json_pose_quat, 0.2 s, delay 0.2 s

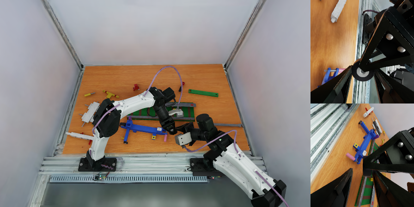R 137 -126 141, 30 74 -60, 70 25 67, 43. L 150 -100 145, -57 -49 -66, -73 -6 68, 45. Camera -173 -9 944, 52 0 -85, 0 -100 0
{"right": {"position": [0.137, -0.126, 0.141], "rotation": [0.043, -0.417, -0.790, -0.447], "gripper": 0.043}, "left": {"position": [0.150, -0.100, 0.145], "rotation": [0.404, 0.724, -0.552, -0.084], "gripper": 0.045}}

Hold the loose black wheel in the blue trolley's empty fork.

{"right": {"position": [0.144, -0.126, 0.144], "rotation": [0.023, -0.419, -0.785, -0.456], "gripper": 0.042}, "left": {"gripper": 0.035}}
